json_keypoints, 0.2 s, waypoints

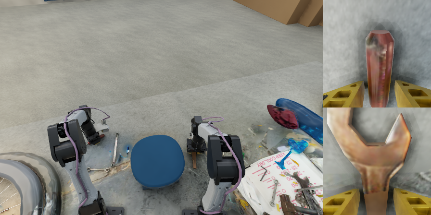R 315 -215 12, -1 0 -100, -5 -100 0, 36. L 372 372 12, -1 0 -100, -75 -66 0, 32. Camera -88 -35 837, 67 1 -75, 3 -100 1
{"right": {"points": [316.3, -214.7, 132.3, 316.7, -187.0, 12.3, 314.1, -242.7, 12.4]}, "left": {"points": [372.9, 371.8, 132.3, 352.6, 355.0, 12.4, 391.7, 389.4, 12.3]}}

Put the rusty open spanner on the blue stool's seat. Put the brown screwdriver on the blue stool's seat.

{"right": {"points": [318.0, -214.8, 131.5, 317.8, -204.9, 11.5, 316.9, -224.9, 11.5]}, "left": {"points": [373.2, 372.0, 132.2, 364.9, 366.0, 12.3, 379.9, 379.2, 12.2]}}
